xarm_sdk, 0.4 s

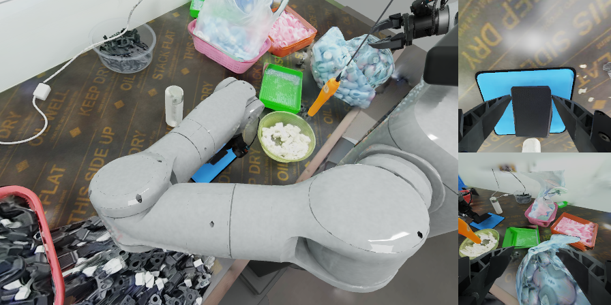R 254 -504 283, 69 42 -59, 51 -86 -2, 79. L 326 72 53, 9 1 -100, -5 100 0, 71. Camera 74 405 747, 28 -45 -85, -67 -73 16
right.set_servo_cartesian([254.0, -504.3, 283.0, -178.5, -54.1, 29.3])
right.set_gripper_position(850)
left.set_servo_cartesian([325.6, 72.4, 52.8, 179.9, 5.2, -177.4])
left.set_gripper_position(768)

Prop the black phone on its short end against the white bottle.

left.set_servo_cartesian([335.8, 70.3, 62.6, 189.3, 4.6, -164.4])
left.set_gripper_position(325)
